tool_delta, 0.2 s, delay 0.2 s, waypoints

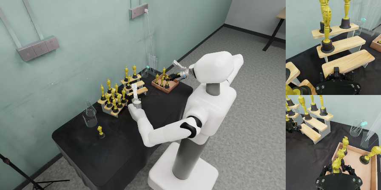R 232 975 1237, -81 54 23, 28 0 96, 28. L -85 1045 1091, -19 37 91, 98 0 20, 0. Camera 1115, 0 69 72, 100 0 0

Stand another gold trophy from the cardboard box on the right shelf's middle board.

R571447521498502501472 L500500500500500499500
